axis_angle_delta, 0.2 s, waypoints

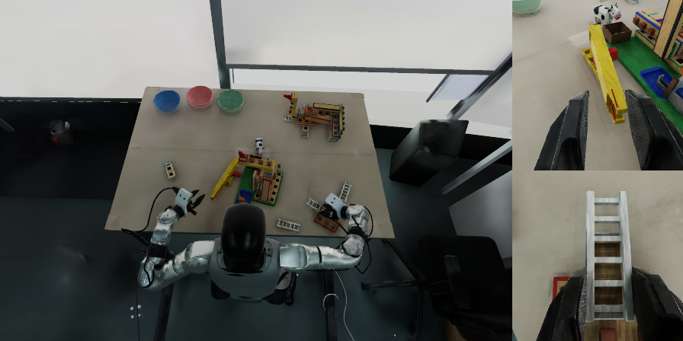R 248 -296 47, 36 61 -71, 86 -51 0, 31. L 256 198 133, 79 -54 -30, -57 -82 1, 27. Camera -180 -18 1139, 48 0 -88, 4 -100 2

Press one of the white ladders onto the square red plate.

right position: 0.0 0.1 -0.4; rotation: 0.49 0.24 0.84 0.2; gripper: 0.0
left position: 0.0 0.0 0.0; rotation: 0.10 -0.07 -0.99 0.1; gripper: 2.8
